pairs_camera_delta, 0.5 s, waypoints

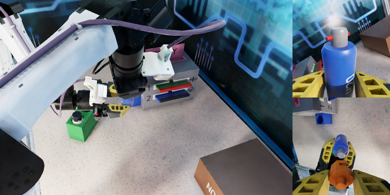R -44 -30 587, -7 34 94, 27 91 -31, 26. L -56 9 695, 100 1 5, 1 94 -34, 34. Camera 658, 3 -74 -67

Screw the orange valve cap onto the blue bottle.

R: position x=-3 y=+6 z=+16 rotation rx=-0.3 ry=-0.5 rz=+0.0 grip=-26 | L: grip=-34
